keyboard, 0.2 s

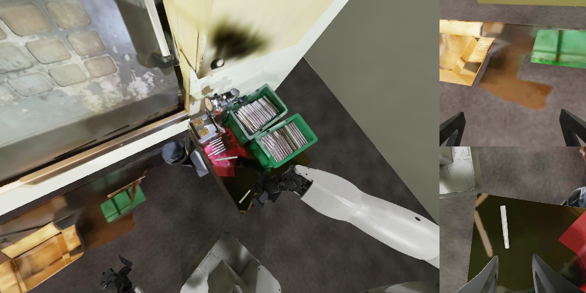R 286 648 19, -24 95 -19, -64 -1 77, 32. L -371 1083 -355, -67 59 46, 65 16 74, 89. Base. Head -50 31. Camera 788, 19 93 31, 98 -20 0

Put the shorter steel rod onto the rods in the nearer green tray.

R> d3 f12 s14 q5 x1
